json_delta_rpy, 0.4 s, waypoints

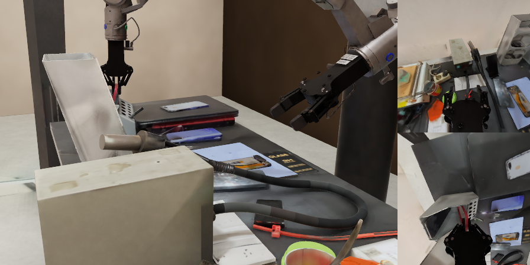R 535 -363 149, 5 0 -100, -98 18 -5, 7. L 365 236 213, 81 -10 -57, -14 -99 -2, 70. Camera 709 778 384, -33 -90 -30, -94 34 0

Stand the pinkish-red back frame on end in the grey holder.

{"right": {"position": {"x": -0.5, "y": 2.9, "z": -5.7}, "rotation": {"roll": 0.3, "pitch": 0.0, "yaw": 0.2}, "grip": 0.00}}
